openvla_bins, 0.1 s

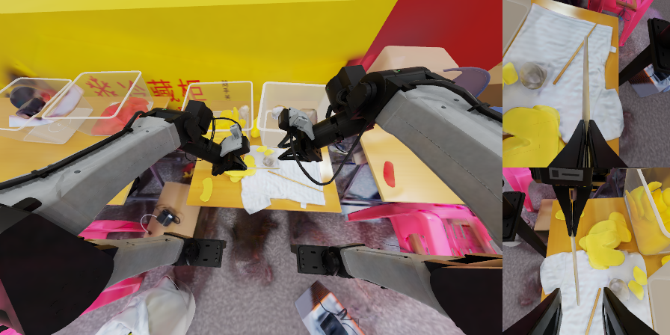R 88 -45 391, -71 29 64, 6 -89 46, 37. L -27 -3 450, 75 36 56, 5 80 -59, 5. Camera 509, -4 -44 -90

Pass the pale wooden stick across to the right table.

127 128 128 128 127 127 97 130 128 128 129 129 129 0
